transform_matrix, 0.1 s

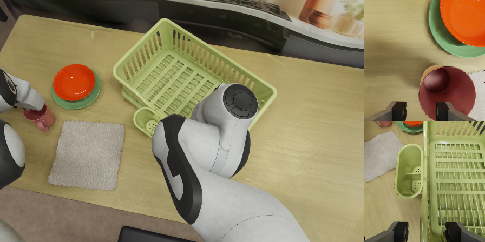R 443 -11 250, 13 28 -95, 91 -42 0, 38. L 439 557 120, -1 -3 -100, 1 -100 3, 30. Camera 154 -38 1016, 36 8 -93, 22 -98 0
right matrix: 0.398 0.908 0.128 0.443 0.864 -0.418 0.281 -0.011 0.309 -0.002 -0.951 0.250; gripper: 0.038
left matrix: 1.000 0.012 -0.008 0.439 0.012 -1.000 -0.026 0.557 -0.008 0.026 -1.000 0.120; gripper: 0.030

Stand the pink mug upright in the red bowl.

right matrix: 0.397 0.909 0.128 0.443 0.864 -0.417 0.282 -0.010 0.309 -0.001 -0.951 0.250; gripper: 0.041
left matrix: 1.000 0.003 -0.003 0.444 0.003 -0.999 -0.042 0.559 -0.004 0.042 -0.999 0.081; gripper: 0.032
